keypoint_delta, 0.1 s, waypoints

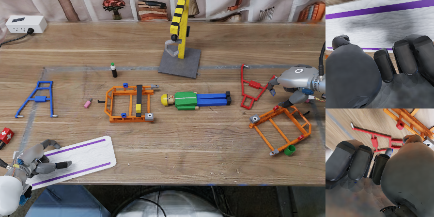R 379 776 505, -4 100 1, 33 2 -95, 30, tips -35 -149 227, -31 -187 228, -10 -145 132, 11 -149 125, 27 -153 115. L -329 859 333, 51 84 20, -65 22 72, 71, tips -38 126 238, -38 208 237, -4 146 139, 19 148 135, 33 153 123. Camera 879, 0 86 52, 100 0 0

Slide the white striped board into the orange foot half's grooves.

R548503489503501504508500496t500500500 L504506475499503500504498494t500500500i500499500
